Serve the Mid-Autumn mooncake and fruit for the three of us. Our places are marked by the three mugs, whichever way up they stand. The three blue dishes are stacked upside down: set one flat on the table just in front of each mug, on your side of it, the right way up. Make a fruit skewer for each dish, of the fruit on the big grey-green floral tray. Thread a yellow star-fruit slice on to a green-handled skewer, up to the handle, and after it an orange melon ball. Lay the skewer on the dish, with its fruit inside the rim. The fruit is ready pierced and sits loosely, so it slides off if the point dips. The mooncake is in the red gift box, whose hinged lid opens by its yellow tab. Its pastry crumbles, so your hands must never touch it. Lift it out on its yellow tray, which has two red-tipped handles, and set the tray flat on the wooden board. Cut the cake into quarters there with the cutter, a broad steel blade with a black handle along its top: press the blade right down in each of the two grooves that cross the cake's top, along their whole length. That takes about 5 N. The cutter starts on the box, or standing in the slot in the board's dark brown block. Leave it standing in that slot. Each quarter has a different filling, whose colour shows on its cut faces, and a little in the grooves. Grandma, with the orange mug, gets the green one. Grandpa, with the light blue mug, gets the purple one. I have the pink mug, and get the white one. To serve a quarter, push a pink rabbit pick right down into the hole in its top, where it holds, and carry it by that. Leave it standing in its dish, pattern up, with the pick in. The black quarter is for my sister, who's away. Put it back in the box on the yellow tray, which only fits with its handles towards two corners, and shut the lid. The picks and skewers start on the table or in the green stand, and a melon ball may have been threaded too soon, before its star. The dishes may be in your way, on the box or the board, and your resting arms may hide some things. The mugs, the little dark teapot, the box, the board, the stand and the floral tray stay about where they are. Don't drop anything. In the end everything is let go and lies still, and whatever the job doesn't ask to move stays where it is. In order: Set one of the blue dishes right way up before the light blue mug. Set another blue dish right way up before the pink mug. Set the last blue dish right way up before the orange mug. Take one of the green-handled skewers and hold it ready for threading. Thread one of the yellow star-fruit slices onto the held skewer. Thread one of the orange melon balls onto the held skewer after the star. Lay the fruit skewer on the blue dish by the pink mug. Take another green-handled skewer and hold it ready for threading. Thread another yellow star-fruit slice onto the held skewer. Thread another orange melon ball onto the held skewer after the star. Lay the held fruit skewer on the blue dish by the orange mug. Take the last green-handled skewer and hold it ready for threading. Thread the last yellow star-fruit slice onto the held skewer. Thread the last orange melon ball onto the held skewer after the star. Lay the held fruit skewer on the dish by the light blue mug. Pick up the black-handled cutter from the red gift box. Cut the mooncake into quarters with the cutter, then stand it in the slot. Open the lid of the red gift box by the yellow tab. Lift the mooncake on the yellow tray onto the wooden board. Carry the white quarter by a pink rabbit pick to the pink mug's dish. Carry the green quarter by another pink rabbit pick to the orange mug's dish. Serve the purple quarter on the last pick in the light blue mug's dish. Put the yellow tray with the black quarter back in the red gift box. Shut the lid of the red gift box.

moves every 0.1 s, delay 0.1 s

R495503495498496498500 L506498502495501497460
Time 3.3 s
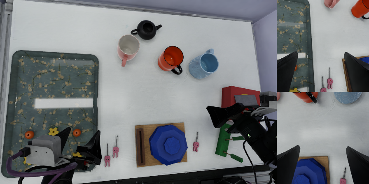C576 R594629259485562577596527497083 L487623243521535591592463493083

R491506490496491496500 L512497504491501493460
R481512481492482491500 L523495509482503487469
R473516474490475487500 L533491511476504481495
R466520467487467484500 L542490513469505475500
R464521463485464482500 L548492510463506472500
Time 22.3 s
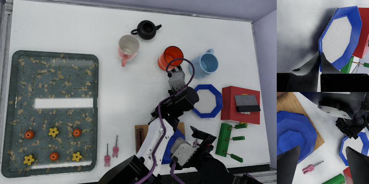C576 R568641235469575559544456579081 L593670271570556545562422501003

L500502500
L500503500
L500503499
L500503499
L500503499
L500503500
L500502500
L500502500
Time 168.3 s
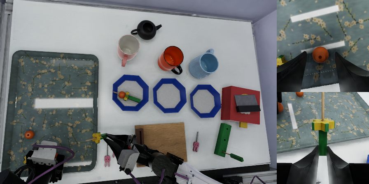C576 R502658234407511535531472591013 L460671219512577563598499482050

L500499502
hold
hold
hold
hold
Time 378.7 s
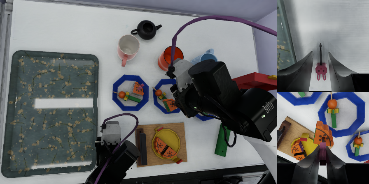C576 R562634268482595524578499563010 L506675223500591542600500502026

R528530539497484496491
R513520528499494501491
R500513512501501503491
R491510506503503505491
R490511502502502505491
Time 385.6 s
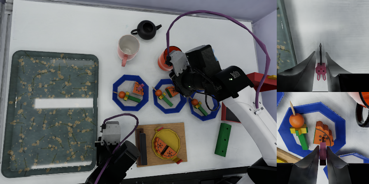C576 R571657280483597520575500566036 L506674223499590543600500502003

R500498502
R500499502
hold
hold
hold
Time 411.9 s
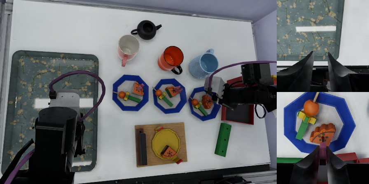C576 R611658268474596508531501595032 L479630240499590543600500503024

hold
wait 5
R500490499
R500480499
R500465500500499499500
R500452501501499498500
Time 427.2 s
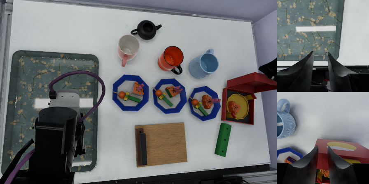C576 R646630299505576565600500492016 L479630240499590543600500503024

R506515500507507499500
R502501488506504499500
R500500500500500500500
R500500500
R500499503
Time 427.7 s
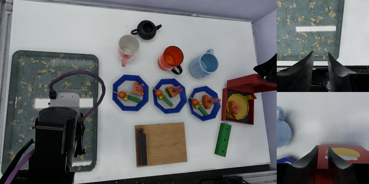C576 R647636299507575566599501488016 L479630240499590543600500503024

hold
R501497501
R501496501
R501496501
R501496501
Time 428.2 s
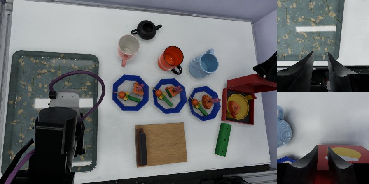C576 R647637299507576564599502488016 L479630240499590543600500503024

R501497502
R501497502
R501498502
R501498502
R500499501
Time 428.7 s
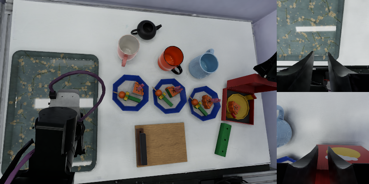C576 R647636299507576565599501488016 L479630240499590543600500503024

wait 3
R499499500495501500500
R499497499489502501500
R498498494485502501500
R495503484481502502500
R492509469481502502500
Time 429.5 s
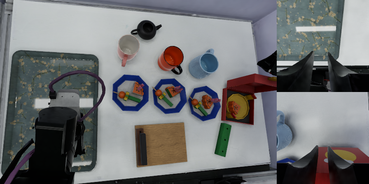C576 R648632302508579560599500487016 L479630240499590543600500503024

R491509463484502502500
R490509460487502502500
R490506461489501502500
R490499460491501501500
R489497458491501501500
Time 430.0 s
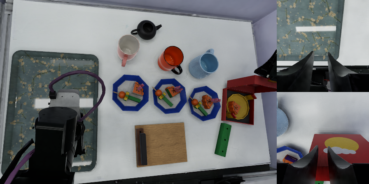C576 R647636294507587549599500487016 L479630240499590543600500503024

R488502452489501502500
R488506447487501502500
R487513443484501503500
R487519440482501503500
R487526442481501503500
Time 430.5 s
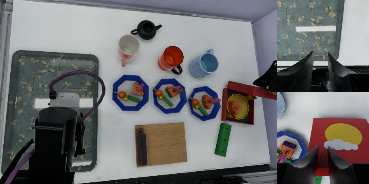C576 R645639281505591540599500486016 L479630240499590543600500503024

R488530443481501503500
R489533447482501503500
R490535450483501502500
R491532458485501502500
R492528466488501501500
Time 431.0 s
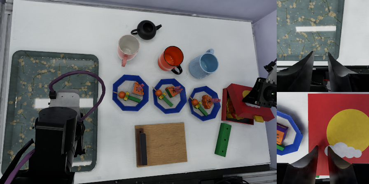C576 R642653265502598520599500486016 L479630240499590543600500503024

R494520477492501501500
R496516482494501500500
R496514486495501500500
R496514487495501500500
R497511488496501500500
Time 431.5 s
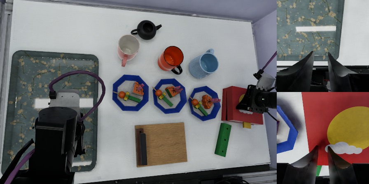C576 R642659261502599515599500486016 L479630240499590543600500503024

R497508489496501500500
R497507490496501500500
R497505491496501500500
R497505490496501500500
R497505490496501500500
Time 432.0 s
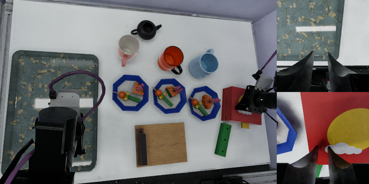C576 R642660261502599515599500486016 L479630240499590543600500503024

R497505490496501500500
R497504492497501500500
R497501495
R498501495
R498501495
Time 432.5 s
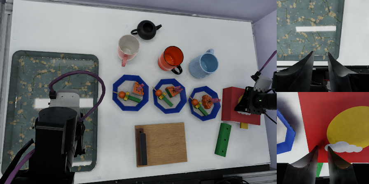C576 R642661260502599513599500485016 L479630240499590543600500503024

R498501495
R498501495
R498501496
R498501496
R498501496
R496491495
R495481493498500502500
R497463484
R499444479
R504433467503499501500
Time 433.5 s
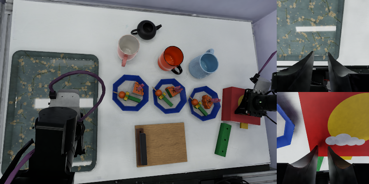C576 R641657255502600506599499485016 L479630240499590543600500503024

R506429454505499501500
R508441451503499501500
R507454457
R503474473
R501485488500497501500
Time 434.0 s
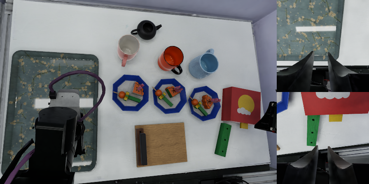C576 R643638240503600509599499483016 L479630240499590543600500503024

R501489497502497501500
R502490501504498501500
R502489503505498501500
R502490504505498500500
R502490504505498500500
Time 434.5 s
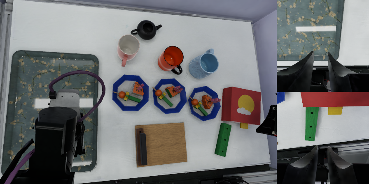C576 R643638239502600507599499485016 L479630240499590543600500503024

R500491504504499500500
R500495502
hold
hold
hold
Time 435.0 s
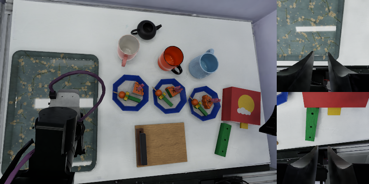C576 R644635240502599511599500486016 L479630240499590543600500503024

hold
hold
hold
hold
hold
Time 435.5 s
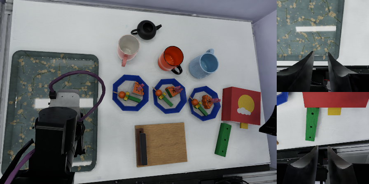C576 R643635240502599511599500486016 L479630240499590543600500503024

hold
hold
hold
hold
hold
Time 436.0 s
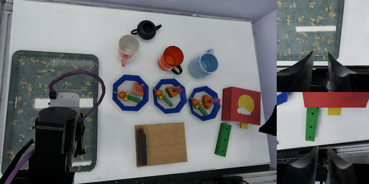C576 R643635240502599511599500486016 L479630240499590543600500503024

hold
hold
hold
hold
hold
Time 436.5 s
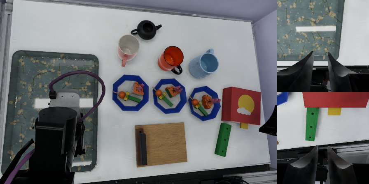C576 R643635240502599511599500486016 L479630240499590543600500503024

done
